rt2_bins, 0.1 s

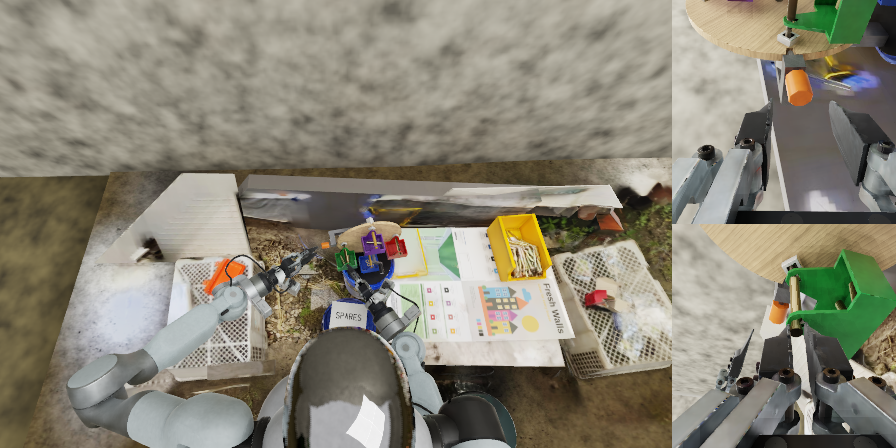R 436 -22 197, 85 52 -10, 4 -25 -97, 9. L 488 88 203, 59 -79 -14, -8 12 -99, 35. Camera 59 8 1267, 44 1 -90, -1 -100 -2

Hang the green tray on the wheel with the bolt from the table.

0 130 128 128 128 128 128 255 128 128 128 128 128 128 155
